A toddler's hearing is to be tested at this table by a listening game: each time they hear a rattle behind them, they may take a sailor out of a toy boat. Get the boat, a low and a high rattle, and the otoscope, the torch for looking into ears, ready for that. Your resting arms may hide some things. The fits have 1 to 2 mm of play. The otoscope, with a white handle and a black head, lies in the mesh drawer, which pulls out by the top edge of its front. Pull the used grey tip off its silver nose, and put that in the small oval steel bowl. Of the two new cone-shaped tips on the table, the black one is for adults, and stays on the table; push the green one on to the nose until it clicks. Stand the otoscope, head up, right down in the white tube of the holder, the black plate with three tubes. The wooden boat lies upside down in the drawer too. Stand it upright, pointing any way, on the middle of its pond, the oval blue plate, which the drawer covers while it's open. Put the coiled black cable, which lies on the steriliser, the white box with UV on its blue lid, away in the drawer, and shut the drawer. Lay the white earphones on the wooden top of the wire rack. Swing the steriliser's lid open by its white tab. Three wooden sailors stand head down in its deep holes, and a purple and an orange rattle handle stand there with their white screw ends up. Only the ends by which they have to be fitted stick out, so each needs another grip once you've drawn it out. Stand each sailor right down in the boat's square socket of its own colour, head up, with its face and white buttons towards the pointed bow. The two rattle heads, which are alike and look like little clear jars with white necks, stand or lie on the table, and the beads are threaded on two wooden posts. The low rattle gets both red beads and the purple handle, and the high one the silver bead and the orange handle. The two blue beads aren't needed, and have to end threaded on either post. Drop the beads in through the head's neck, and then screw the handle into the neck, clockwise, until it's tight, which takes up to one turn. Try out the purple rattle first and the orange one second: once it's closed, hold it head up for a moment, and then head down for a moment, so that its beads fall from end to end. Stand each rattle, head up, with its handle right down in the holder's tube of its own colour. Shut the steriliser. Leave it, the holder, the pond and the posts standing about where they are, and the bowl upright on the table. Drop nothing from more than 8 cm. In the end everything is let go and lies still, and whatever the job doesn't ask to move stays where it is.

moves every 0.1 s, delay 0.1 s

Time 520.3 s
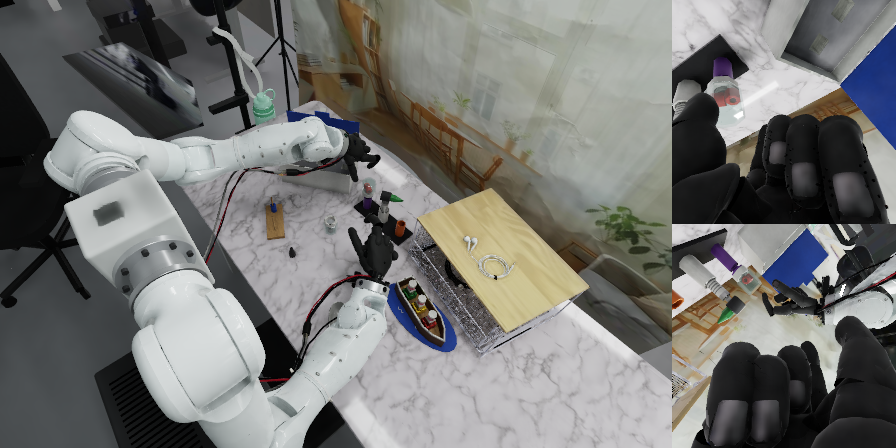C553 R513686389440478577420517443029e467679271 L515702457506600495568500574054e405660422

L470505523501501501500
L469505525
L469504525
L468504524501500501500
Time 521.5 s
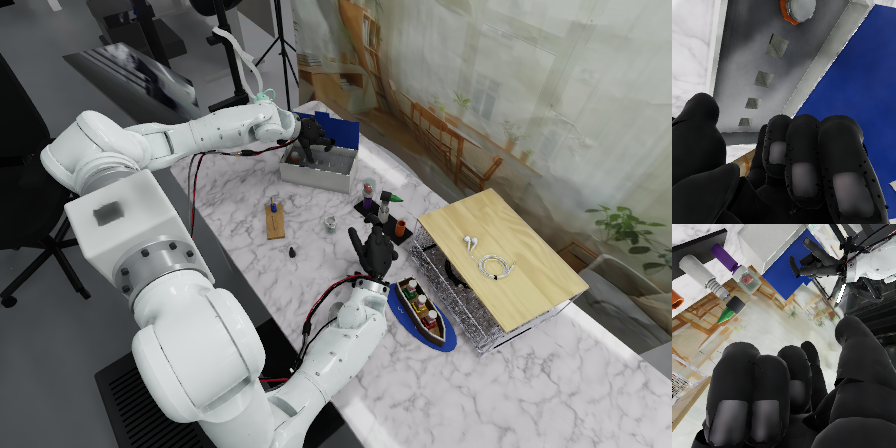C553 R513686389440478577420517443029e467679271 L478707483503600498570499571054e376653428

L471504522501499502500
L476504518
L481503515
L487502510
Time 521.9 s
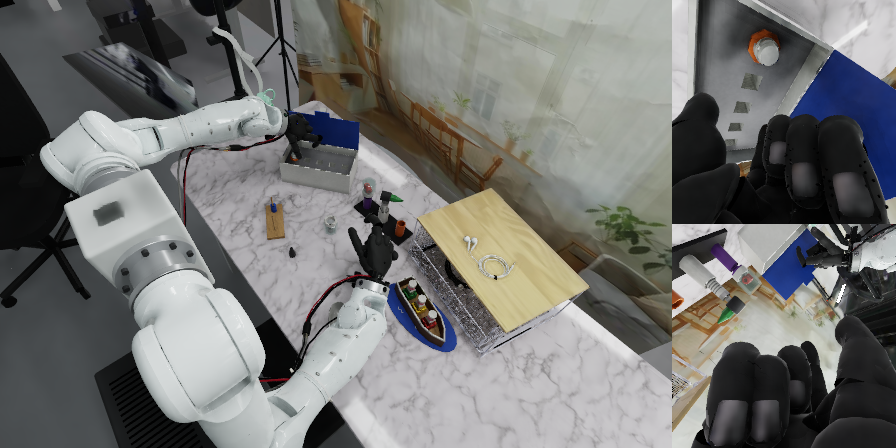C553 R513686389440478577420517443029e467679271 L469708489501600499570500571054e371651428

L489501509
L490501508501501501500
L489501509
L491501507
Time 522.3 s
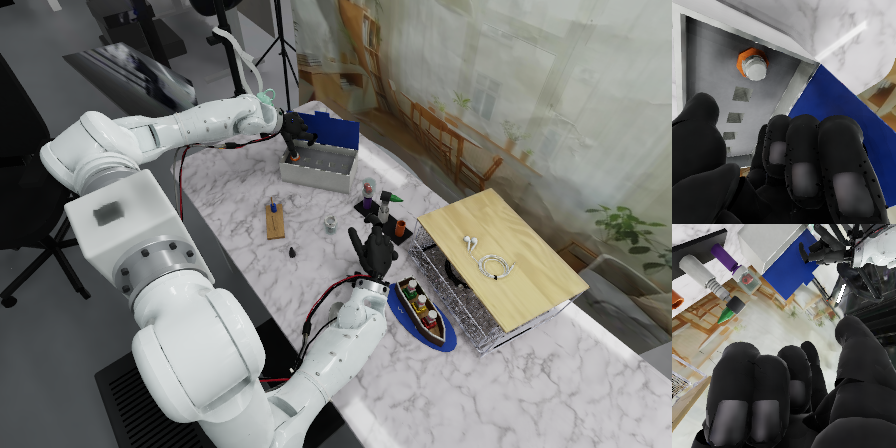C553 R513686389440478577420517443029e467679271 L465709492501600500571500571054e369649428

L491501507
L492501506
L492501507
L493500506
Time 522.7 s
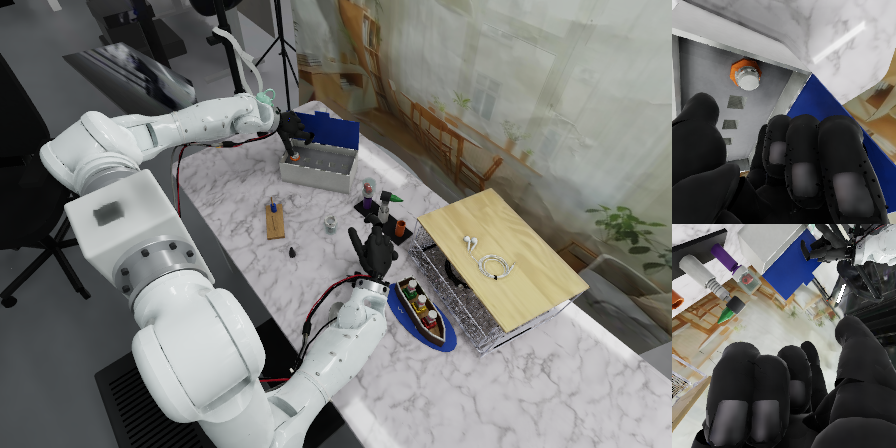C553 R513686389440478577420517443029e467679271 L463709493500600500571500571054e368649429

L495500504
L497500502
L498500502
L498499502
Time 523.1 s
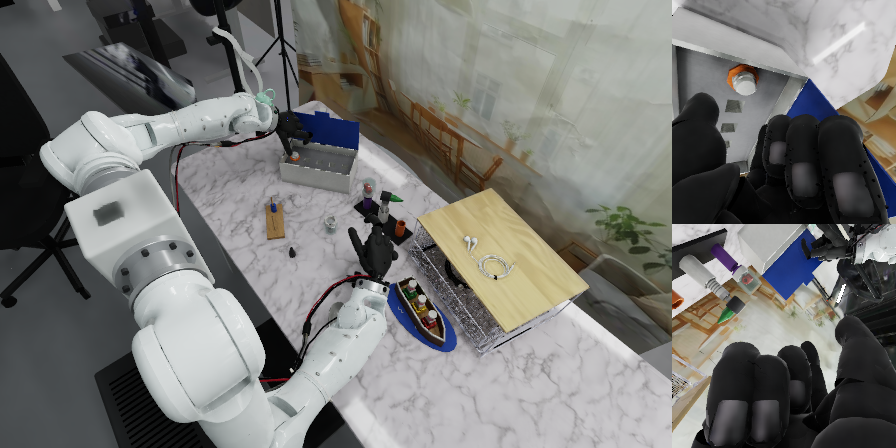C553 R513686389440478577420517443029e467679271 L462709494500600500571500571054e368648429

L499499502
L499499502
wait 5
L500500500500500500481
L500500500500500500481
L500500500500500500492
